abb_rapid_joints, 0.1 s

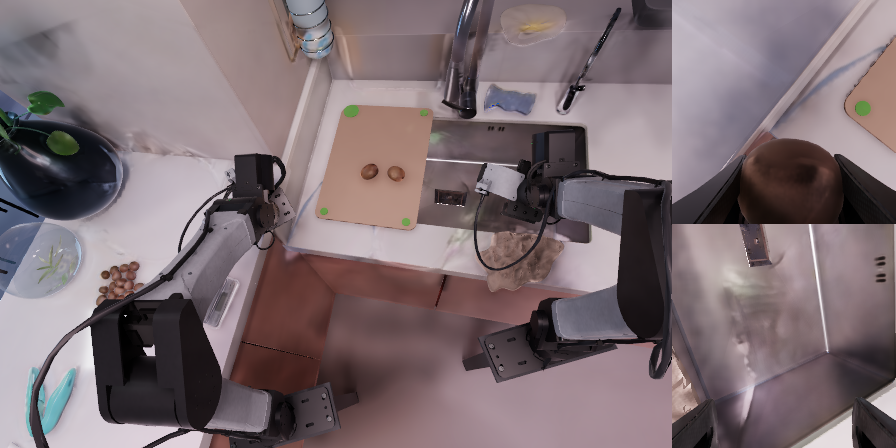R joints -18 85 30 -4 -1 -71, 293 -343 355, 48 -14 -87, 68 -56 47, 66. L joints -17 98 62 -26 -15 -25, 394 175 424, 50 12 -86, 20 -98 -2, 42. Camera 3 -1 1080, 43 6 -90, -25 -95 -19
T_ROB_R: MoveAbsJ [-17.7,85.4,29.6,-4.3,-0.6,-70.8], vmax, fine, tool0;
T_ROB_R: g_MoveTo 66.2;
T_ROB_L: MoveAbsJ [-17.0,98.5,62.0,-26.2,-15.0,-24.8], vmax, fine, tool0;
T_ROB_L: g_MoveTo 41.5;

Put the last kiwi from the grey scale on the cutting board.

T_ROB_R: g_MoveTo 65.8;
T_ROB_L: MoveAbsJ [-19.6,105.3,67.1,-22.1,-12.9,-21.2], vmax, fine, tool0;
T_ROB_L: g_MoveTo 36.1;
